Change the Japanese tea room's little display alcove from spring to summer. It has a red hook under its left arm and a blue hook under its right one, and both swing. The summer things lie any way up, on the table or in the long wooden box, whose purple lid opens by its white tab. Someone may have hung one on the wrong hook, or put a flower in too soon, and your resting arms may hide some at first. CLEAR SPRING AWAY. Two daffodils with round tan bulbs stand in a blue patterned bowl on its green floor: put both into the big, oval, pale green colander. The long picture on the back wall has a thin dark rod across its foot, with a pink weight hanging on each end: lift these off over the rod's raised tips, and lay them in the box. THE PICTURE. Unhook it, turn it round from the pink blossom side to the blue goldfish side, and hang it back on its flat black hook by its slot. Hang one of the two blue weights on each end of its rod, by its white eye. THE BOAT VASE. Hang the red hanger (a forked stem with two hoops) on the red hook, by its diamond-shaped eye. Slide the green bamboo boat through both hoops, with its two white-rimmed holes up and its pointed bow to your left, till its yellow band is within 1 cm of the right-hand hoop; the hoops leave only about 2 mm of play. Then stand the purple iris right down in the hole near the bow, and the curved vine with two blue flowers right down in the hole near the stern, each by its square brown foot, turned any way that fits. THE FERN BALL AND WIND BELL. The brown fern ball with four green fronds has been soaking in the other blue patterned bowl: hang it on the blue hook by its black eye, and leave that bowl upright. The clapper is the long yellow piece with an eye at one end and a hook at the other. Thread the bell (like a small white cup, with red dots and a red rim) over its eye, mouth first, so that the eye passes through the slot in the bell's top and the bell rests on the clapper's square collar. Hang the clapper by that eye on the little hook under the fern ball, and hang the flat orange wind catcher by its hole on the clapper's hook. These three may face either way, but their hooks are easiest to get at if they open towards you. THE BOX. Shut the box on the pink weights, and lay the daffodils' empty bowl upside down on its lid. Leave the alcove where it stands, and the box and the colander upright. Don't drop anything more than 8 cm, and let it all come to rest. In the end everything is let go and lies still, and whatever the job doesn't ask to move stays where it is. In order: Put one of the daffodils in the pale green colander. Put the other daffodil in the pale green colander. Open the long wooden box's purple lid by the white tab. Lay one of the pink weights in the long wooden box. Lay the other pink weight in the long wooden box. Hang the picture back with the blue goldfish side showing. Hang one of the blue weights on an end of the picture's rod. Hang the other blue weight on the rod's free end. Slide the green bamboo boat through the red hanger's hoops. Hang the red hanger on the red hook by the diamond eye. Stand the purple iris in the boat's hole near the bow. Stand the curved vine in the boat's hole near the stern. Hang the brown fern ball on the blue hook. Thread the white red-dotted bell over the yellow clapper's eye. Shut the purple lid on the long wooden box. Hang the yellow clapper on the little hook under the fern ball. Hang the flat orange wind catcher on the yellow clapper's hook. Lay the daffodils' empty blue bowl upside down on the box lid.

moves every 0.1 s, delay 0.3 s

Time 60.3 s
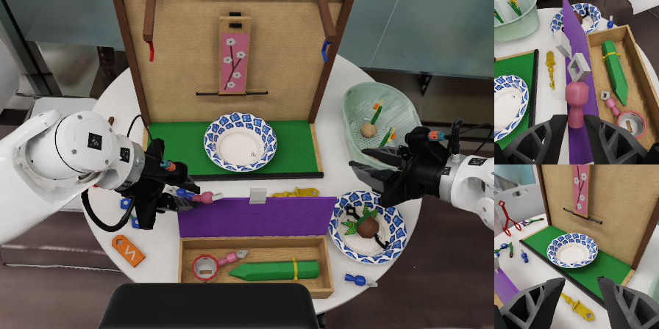C557 R554649352439547564573500568028e611569253 L486663335564576514495521402014e387626279

L512510483499508508490
L513517479498510513490
L515523475497512514490
L513526480498511515490
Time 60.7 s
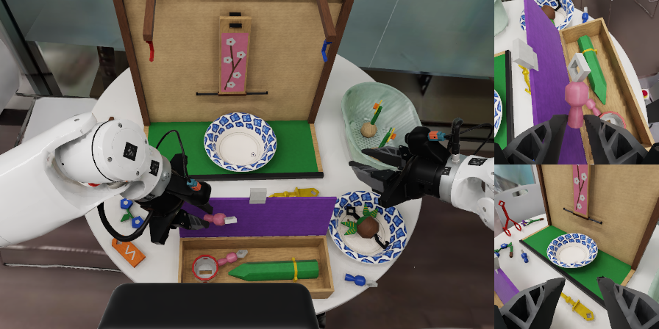C557 R554649352439547564573500568028e611569253 L490666327556583505483518403014e391626286

L507516488498506509490
L506516491499505508490
L505521492499505510490e520489520
L506521489498506510490e521487521
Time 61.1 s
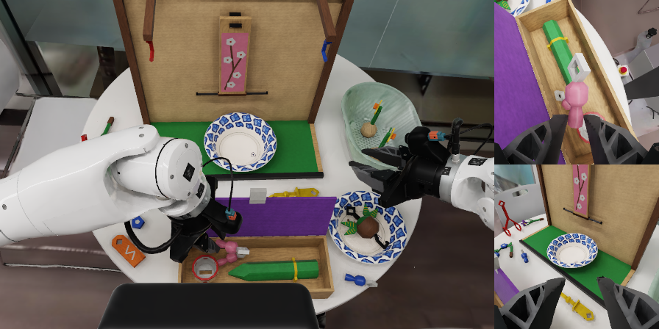C557 R554649352439547564573500568028e611569253 L496675318538592494465508407014e401624299

L502518495499505509490
L502515496499504507490
L501512497500502505490
L501510498500502504490
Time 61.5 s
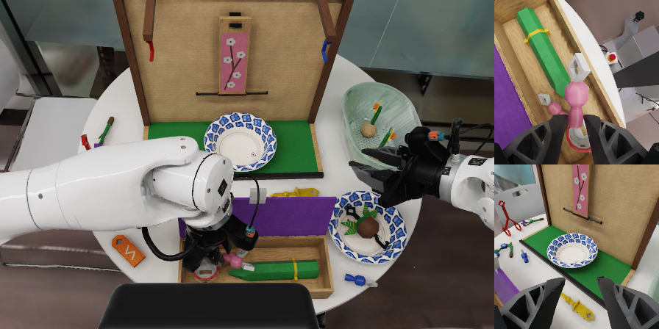C557 R554649352439547564573500568028e611569253 L498683314525596489457501410014e408621305

L501508498500502503490e509492508
L501507499500501503490e508490508
L500507500500501504490
L501508499500502503490
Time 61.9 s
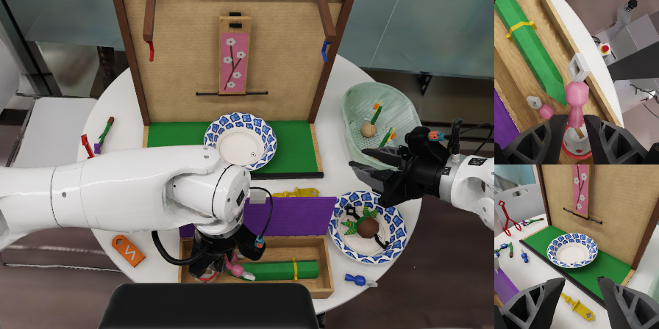C557 R554649352439547564573500568028e611569253 L499687313519597488455498411014e413620308

L501506499500502503490
L500503500
hold
hold
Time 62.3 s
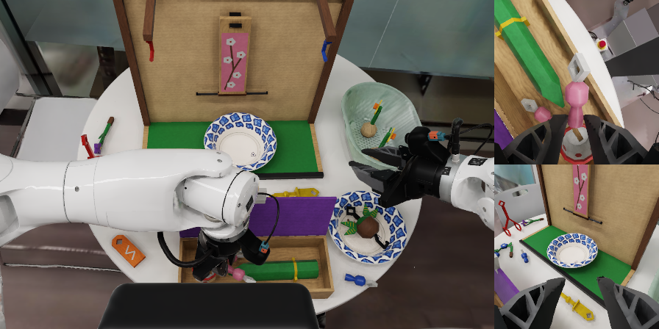C557 R554649352439547564573500568028e611569253 L499690312514598487453495412013e415618310

hold
L497512502502498501490
L495522502503497501490
L495517499
L496514500501498501490
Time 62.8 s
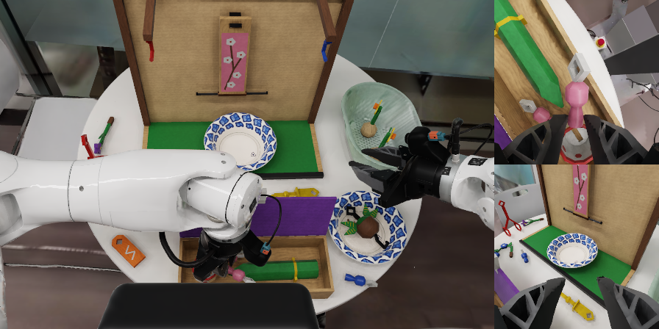C557 R554649352439547564573500568028e611569253 L499692313514598489453496412013e416619310

L498515502
L497516499501499501490
L498510500
L499509499
